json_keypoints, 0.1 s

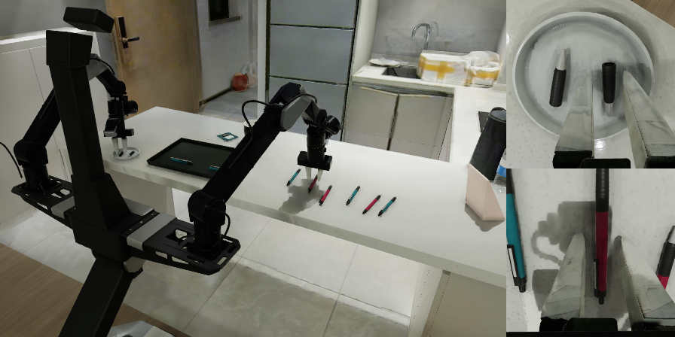R 498 -437 23, 28 3 -96, 10 -100 0, 26. L 346 333 26, -23 -15 -96, -52 86 -1, 22. Camera -577 -764 662, 78 41 -48, 47 -88 0
{"right": {"points": [464.9, -440.1, 138.0, 495.7, -414.1, 22.8, 500.3, -459.4, 22.7]}, "left": {"points": [372.8, 350.8, 142.0, 334.8, 351.3, 26.3, 356.5, 315.4, 26.6]}}

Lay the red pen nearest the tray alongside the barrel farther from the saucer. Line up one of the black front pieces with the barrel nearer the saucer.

{"right": {"points": [464.0, -439.8, 126.4, 494.7, -414.7, 11.1, 499.0, -458.0, 11.0]}, "left": {"points": [372.6, 351.0, 129.9, 333.2, 351.1, 14.7, 354.7, 315.7, 14.8]}}
